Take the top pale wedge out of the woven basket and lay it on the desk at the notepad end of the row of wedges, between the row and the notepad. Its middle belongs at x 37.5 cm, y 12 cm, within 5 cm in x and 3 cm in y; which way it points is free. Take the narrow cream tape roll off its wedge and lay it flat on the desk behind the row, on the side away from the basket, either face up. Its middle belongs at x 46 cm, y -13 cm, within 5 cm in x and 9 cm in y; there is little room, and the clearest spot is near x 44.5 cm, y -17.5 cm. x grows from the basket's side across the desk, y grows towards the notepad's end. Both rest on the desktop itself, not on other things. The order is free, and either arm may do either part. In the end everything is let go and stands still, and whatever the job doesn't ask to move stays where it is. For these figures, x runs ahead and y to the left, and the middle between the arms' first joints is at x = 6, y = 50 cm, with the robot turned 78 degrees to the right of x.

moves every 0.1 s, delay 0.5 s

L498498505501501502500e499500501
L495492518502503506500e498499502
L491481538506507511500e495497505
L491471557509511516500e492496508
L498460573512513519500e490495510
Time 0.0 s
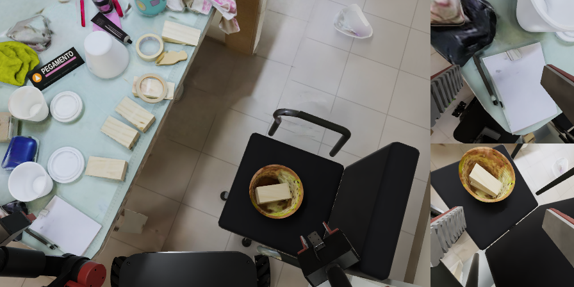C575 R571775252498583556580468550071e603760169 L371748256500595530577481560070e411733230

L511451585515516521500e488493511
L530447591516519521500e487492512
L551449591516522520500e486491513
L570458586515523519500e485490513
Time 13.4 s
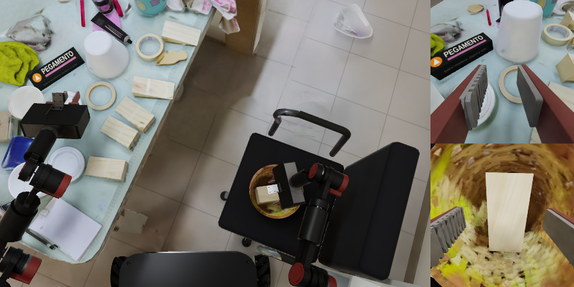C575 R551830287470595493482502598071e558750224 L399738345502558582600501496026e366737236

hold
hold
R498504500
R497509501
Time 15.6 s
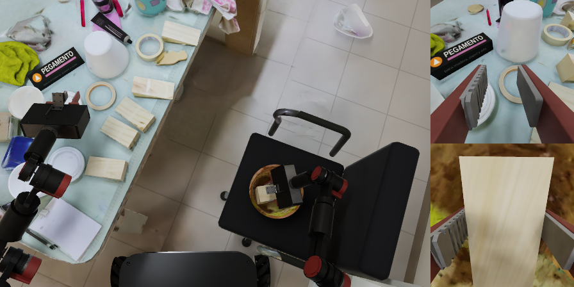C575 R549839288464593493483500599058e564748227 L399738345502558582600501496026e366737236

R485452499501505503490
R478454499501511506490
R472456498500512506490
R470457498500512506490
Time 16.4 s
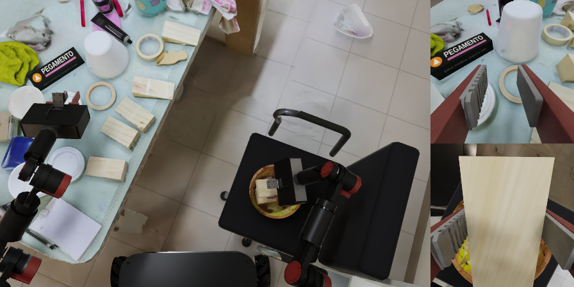C575 R541804288458591499496499600058e550749224 L399738345502558582600501496026e366737236

R473461499501510506490
R476466498501509505490
R487482499500505503490
R495495500
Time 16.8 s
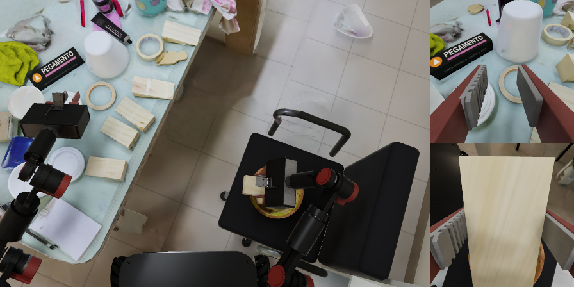C575 R528786287451587508514499599058e539747222 L399738345502558582600501496026e366737236

hold
hold
hold
R497498501e499500500
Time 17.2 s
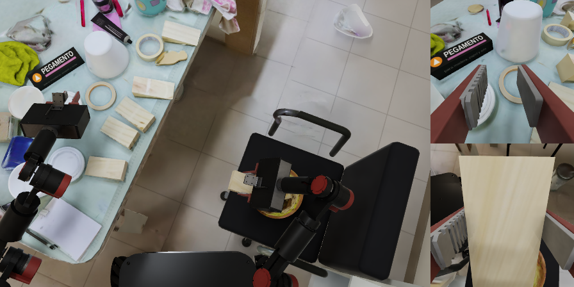C575 R518772287446583515526500597058e532743221 L399738345502558582600501496026e366737236

R488493506502500500490e498498501
R475487513504499500490e495496501
R462480517505498500490e494493503
R450474519506497500490e492492504
R439470517507497501490e491490504
R429468512507497502490e490490504
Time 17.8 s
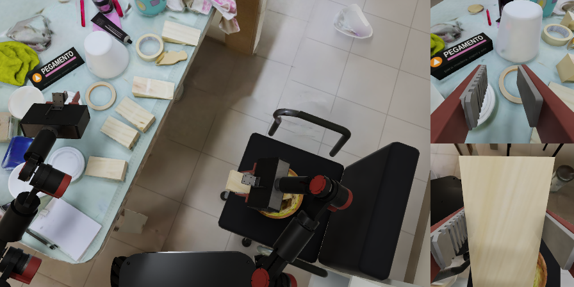C575 R517772288446583516527499596058e530742221 L399738345502558582600501496026e366737236

R422468506506497503490e489489504
R418471498505497503490e489488504
R416475490503498503490e489487504
R418482483501499503490e489487504
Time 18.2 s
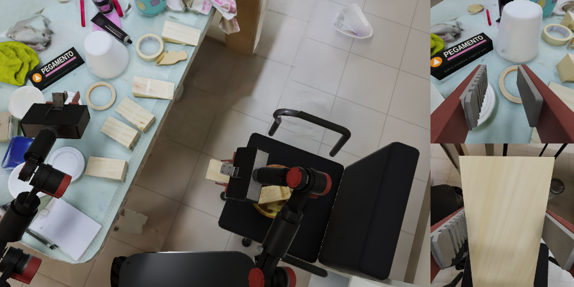C575 R496762296445581521524491597058e527739223 L399738345502558582600501496026e366737236

R424489477499500503490e490488504
R431497474498501503490e491488504
R440504474497502502490e491488503
R449510476496503501490e492488503
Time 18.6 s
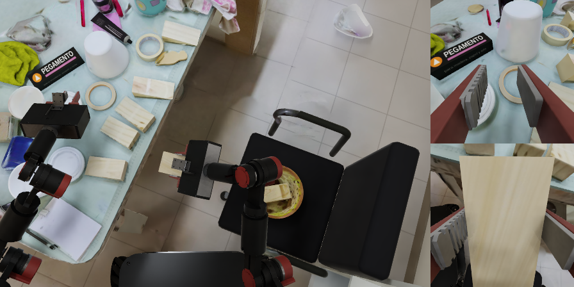C575 R461750296441577524522486597058e523734224 L399738345502558582600501496026e366737236

R459514480495504500490e493488504
R468515485496505500490e494489503
R476514490497506500490e495492502
R483513493497505500490e496493502
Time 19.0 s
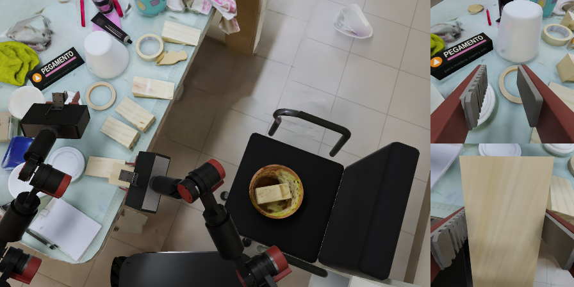C575 R432748286438575523525491596058e519729226 L399738345502558582600501496026e366737236

R488510496498504500490e497495501
R494506498e498497500
R498502499e499499500
R499500499
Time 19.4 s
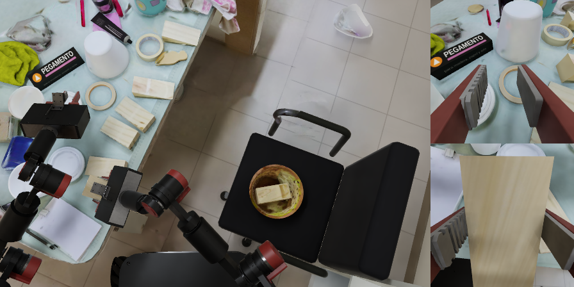C575 R416755279440576523534498594058e517725227 L399738345502558582600501496026e366737236

hold
hold
hold
R498505501499500500506
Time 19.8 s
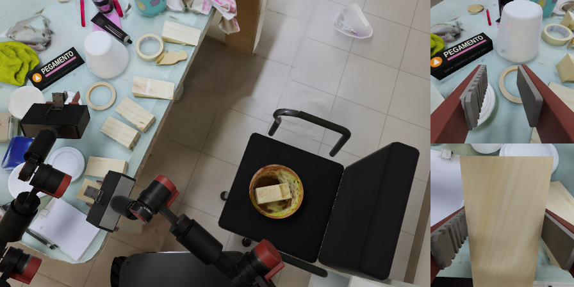C575 R414757278441577524536499593058e516724227 L399738345502558582600501496026e366737236

R496510502
R495512501
R496512501
R498511501
R499510500e495505491
R499510499e495506491
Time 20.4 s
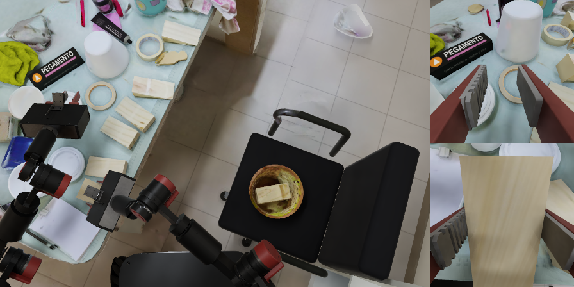C575 R413759279441577523537500593058e515724227 L399738345502558582600501496026e366737236

R500511499
R500509499
R500508500
R500507500
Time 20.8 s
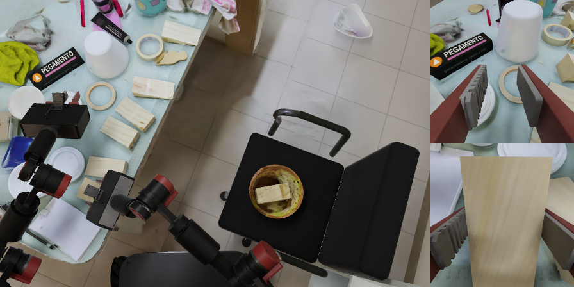C575 R412763279440576524537499593058e515725226 L399738345502558582600501496026e366737236

R501506499
R501504499500500500514
R500502500500501500513
R500501500500501500507
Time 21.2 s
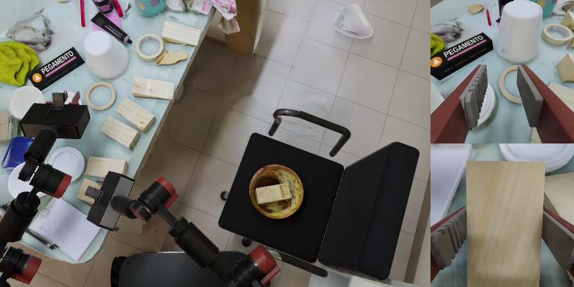C575 R411766279440576524536500593058e514726224 L399738345502558582600501496026e366737236

hold
hold
hold
R502488499
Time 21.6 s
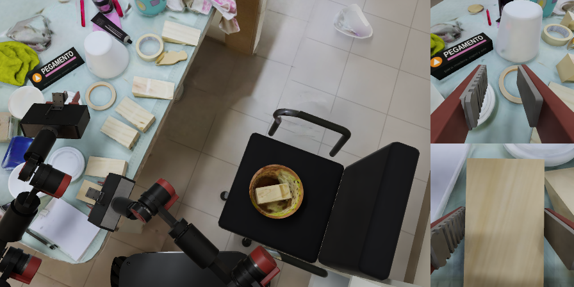C575 R411768279440576524537500593070e514727223 L399738345502558582600501496026e366737236

R503475499
R510464497
R518458494e502500502
R524458492e503502501
R526460491
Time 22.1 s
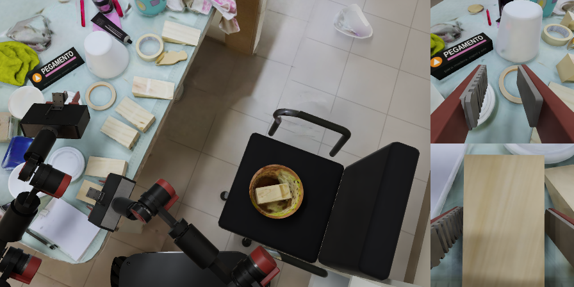C575 R412767278440577523537500593070e514727224 L399738345502558582600501496026e366737236

R523466493
R519471494
R510484496
R503496499
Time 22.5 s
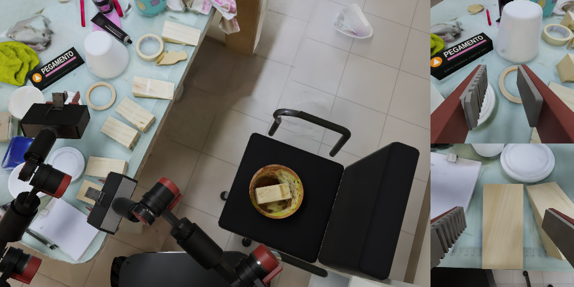C575 R418750275440577524537499593070e515726225 L399738345502558582600501496026e366737236

hold
hold
hold
hold
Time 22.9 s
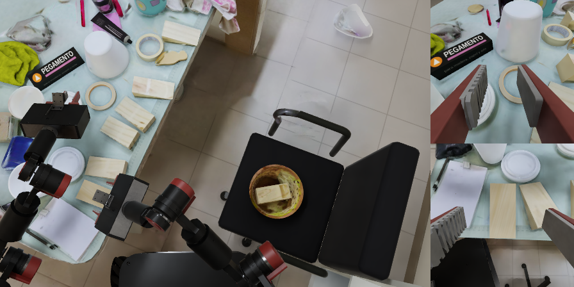C575 R426738273440576525537499593070e517726227 L399738345502558582600501496026e366737236

hold
hold
hold
hold
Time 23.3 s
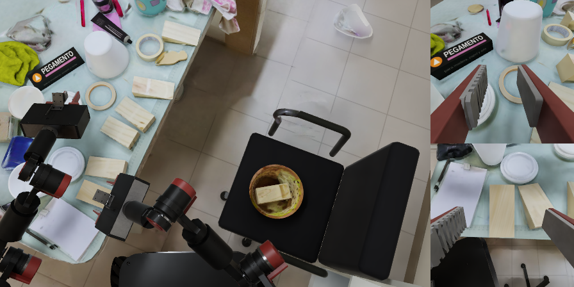C575 R426738273440577524537499593070e517726227 L399738345502558582600501496026e366737236

hold
hold
hold
hold
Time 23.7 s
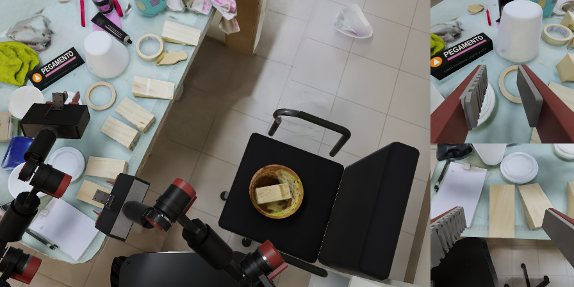C575 R426738273440577524537499593070e517726227 L399738345502558582600501496026e366737236

hold
hold
hold
hold
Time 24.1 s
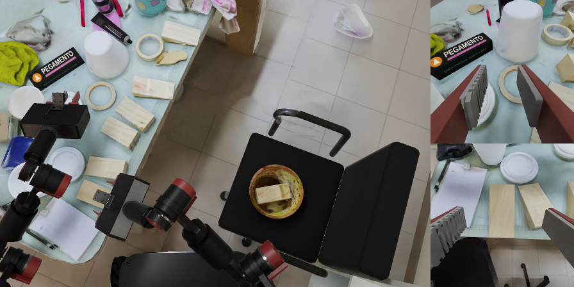C575 R426738273440577524537499593070e517726227 L399738345502558582600501496026e366737236

done
